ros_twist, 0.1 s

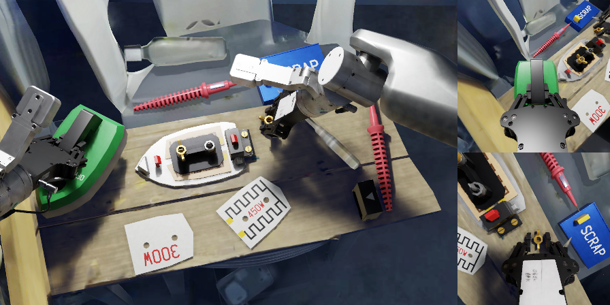R 519 -97 78, 21 37 -90, 87 -49 0, 26. L 502 230 191, 54 -46 -71, -65 -76 0, 22. Camera 124 68 1119, 32 -7 -95, -22 -97 0

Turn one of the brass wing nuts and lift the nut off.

right_twist: {linear: {x: 0.000, y: 0.000, z: 0.000}, angular: {x: 0.00, y: 0.00, z: 0.00}}
right_gripper: {position: 0.030}
left_twist: {linear: {x: 0.000, y: 0.000, z: 0.000}, angular: {x: 0.00, y: 0.00, z: 0.00}}
left_gripper: {position: 0.000}
